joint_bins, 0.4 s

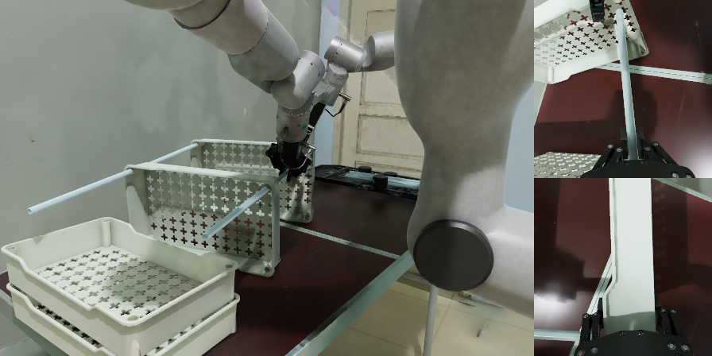R joints 6 75 -20 -117 101 54 -34, 397 -316 190, 42 9 -90, 22 -97 0, 56. L joints -87 19 116 -112 -73 33 21, 337 -110 180, 32 -55 -77, -94 -8 -33, 11. Camera -20 687 411, 43 -86 -26, -89 -45 0

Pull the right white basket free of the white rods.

129 128 128 127 130 128 125 255 128 128 128 128 128 128 127 114
